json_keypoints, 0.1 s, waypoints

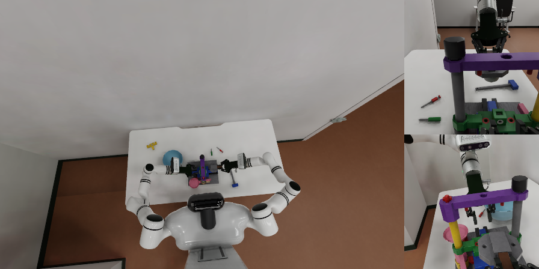R 294 -118 178, 4 86 -52, 99 -9 -8, 14. L 293 47 142, -2 -87 -50, -100 1 0, 31. Camera 74 11 1396, 36 -2 -93, -10 -100 -1
{"right": {"points": [289.7, -221.2, 240.0, 277.2, -116.9, 179.6, 310.8, -120.0, 176.8]}, "left": {"points": [294.4, 151.0, 202.0, 267.1, 47.5, 142.1, 318.0, 46.7, 141.9]}}

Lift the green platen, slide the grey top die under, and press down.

{"right": {"points": [287.8, -218.5, 207.0, 280.2, -114.2, 147.3, 300.2, -115.0, 146.7]}, "left": {"points": [293.5, 151.4, 201.9, 266.0, 47.7, 142.1, 318.2, 47.0, 142.1]}}
